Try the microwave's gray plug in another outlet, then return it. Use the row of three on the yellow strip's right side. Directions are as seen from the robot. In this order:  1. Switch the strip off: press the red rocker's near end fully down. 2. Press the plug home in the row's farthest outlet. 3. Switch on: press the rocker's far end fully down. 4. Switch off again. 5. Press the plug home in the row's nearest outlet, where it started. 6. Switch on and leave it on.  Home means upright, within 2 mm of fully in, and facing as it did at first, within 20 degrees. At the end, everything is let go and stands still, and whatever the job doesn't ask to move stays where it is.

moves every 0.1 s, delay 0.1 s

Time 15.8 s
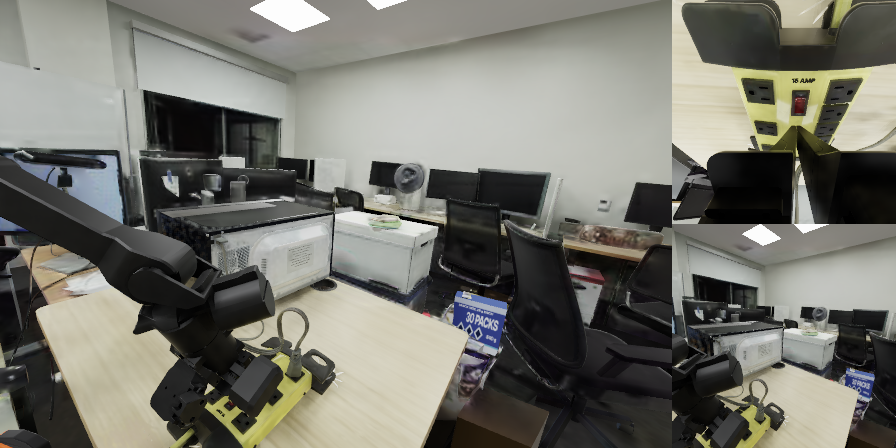C514 R467592336525589539416500555000

R498501499
hold
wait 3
R500503500501499500500
R500507500
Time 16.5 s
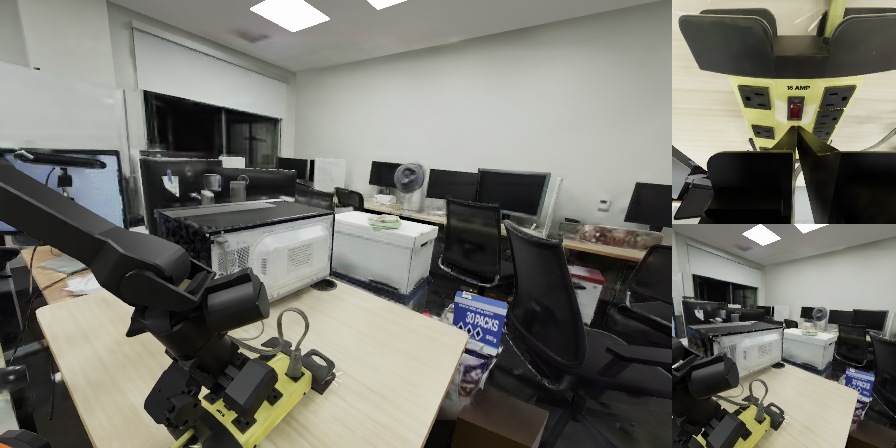C514 R466593336525589539417500555000

R499509501
R499507500
R499506500
R499505500
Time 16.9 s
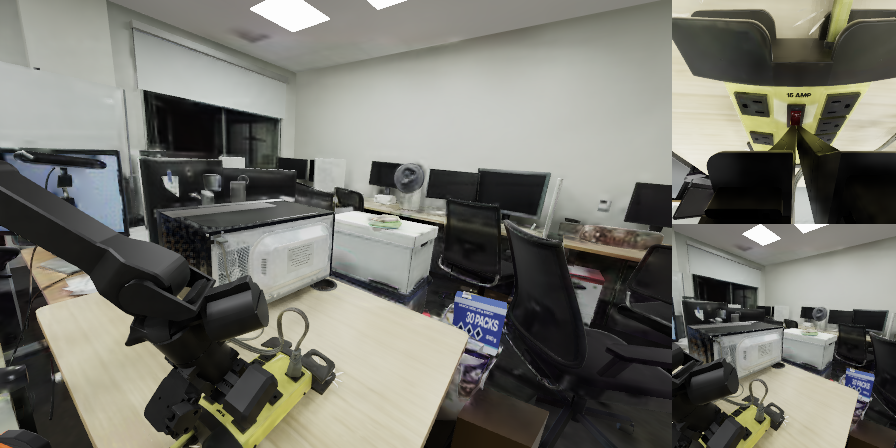C514 R466595336525588540416500555000

R499505500
R499504500
R499498499
R499493498
